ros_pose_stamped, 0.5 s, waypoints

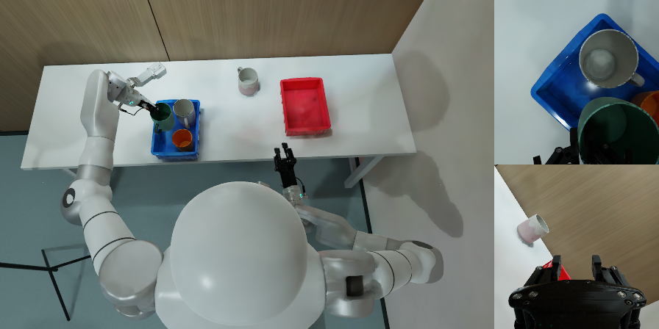R 422 -137 204, 98 17 5, 4 -50 86, 36. L 622 316 169, 30 -24 -92, -69 -72 -4, 6. Camera -7 -14 1184, 36 -1 -93, -2 -100 0
right_pose: {position: {x: 0.4216, y: -0.1370, z: 0.2045}, orientation: {x: 0.566, y: 0.393, z: 0.656, w: 0.309}}
right_gripper: {position: 0.0362}
left_pose: {position: {x: 0.6218, y: 0.3160, z: 0.1687}, orientation: {x: 0.908, y: -0.370, z: 0.188, w: 0.053}}
left_gripper: {position: 0.0064}

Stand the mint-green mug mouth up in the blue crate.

right_pose: {position: {x: 0.4216, y: -0.1371, z: 0.2045}, orientation: {x: 0.566, y: 0.393, z: 0.656, w: 0.308}}
right_gripper: {position: 0.0375}
left_pose: {position: {x: 0.6193, y: 0.3147, z: 0.1008}, orientation: {x: 0.907, y: -0.374, z: 0.183, w: 0.055}}
left_gripper: {position: 0.0000}
